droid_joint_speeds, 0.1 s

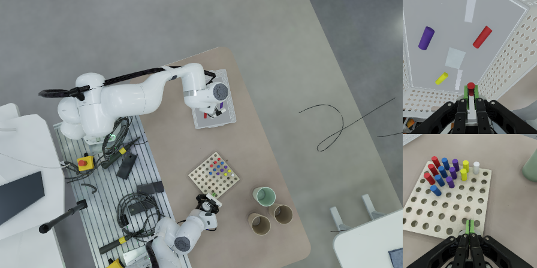R joints 17 1 16 -166 2 205 -1, 421 -151 30, 55 34 -76, 53 -85 0, 0. L joints -53 17 42 -114 4 116 65, 541 344 69, -13 28 -95, -97 -23 7, 12. Camera 406 -19 1437, 5 13 -99, 94 -35 0

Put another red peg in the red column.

[-0.01, 0.00, -0.01, 0.01, -0.02, 0.00, 0.00, 1.00, 0.05, -0.27, -0.10, -0.05, -0.46, -0.10, 0.16, 1.00]
